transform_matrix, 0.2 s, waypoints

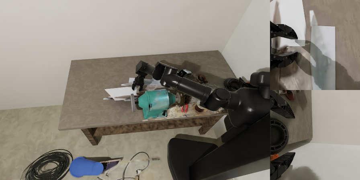R 484 -217 165, 95 17 -26, 17 -98 0, 105. L 336 718 19, 7 17 -98, 9 -98 -16, 43. Camera -526 619 1206, 58 8 -81, 13 -99 0
right matrix: 0.255 0.175 0.951 0.484 0.048 -0.985 0.168 -0.217 0.966 0.003 -0.259 0.165; gripper: 0.105
left matrix: 0.993 0.094 0.069 0.336 0.081 -0.982 0.170 0.718 0.084 -0.163 -0.983 0.019; gripper: 0.043

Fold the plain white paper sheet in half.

left matrix: 0.993 0.094 0.068 0.337 0.081 -0.982 0.172 0.718 0.083 -0.165 -0.983 0.016; gripper: 0.042
